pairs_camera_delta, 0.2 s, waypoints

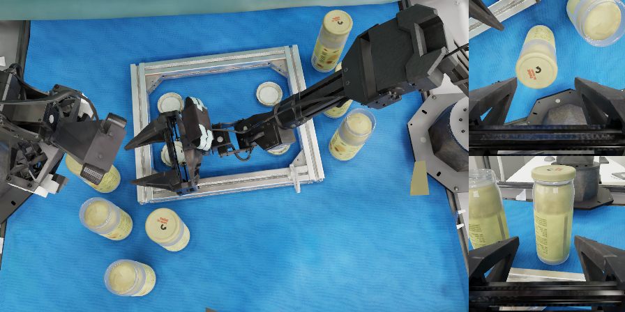R -179 12 740, -97 25 -4, -25 -92 32, 62. L -252 2 634, 1 32 95, -31 90 -30, 62. Camera 784, -1 -32 -95

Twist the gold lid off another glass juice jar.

R: position x=-9 y=-5 z=-4 rotation rx=-0.5 ry=-1.4 rz=+0.4 grip=+1 | L: position x=-4 y=-8 z=+6 rotation rx=-0.4 ry=-0.4 rz=-0.8 grip=+1
